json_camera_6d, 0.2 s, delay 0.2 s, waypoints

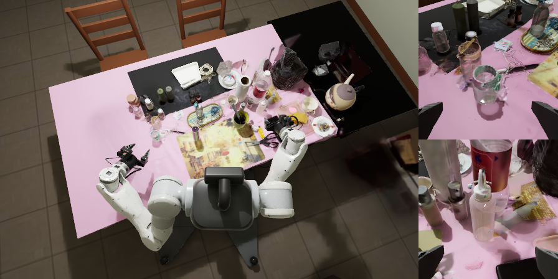R 355 -116 1229, -20 -55 81, 97 -24 8, 80. L -357 49 1148, 31 -53 79, 92 39 -11, 80. Camera 1272, 1 -31 -95
{"right": {"position": [0.355, -0.116, 1.229], "rotation": [-0.147, -0.802, -0.578, 0.968, -0.237, 0.082], "gripper": 0.080}, "left": {"position": [-0.357, 0.049, 1.148], "rotation": [0.248, -0.755, -0.606, 0.916, 0.387, -0.106], "gripper": 0.080}}

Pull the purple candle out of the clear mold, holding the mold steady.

{"right": {"position": [0.333, -0.105, 1.218], "rotation": [-0.396, -0.628, -0.670, 0.877, -0.476, -0.072], "gripper": 0.080}, "left": {"position": [-0.335, 0.033, 1.142], "rotation": [0.244, -0.804, -0.543, 0.875, 0.424, -0.234], "gripper": 0.070}}
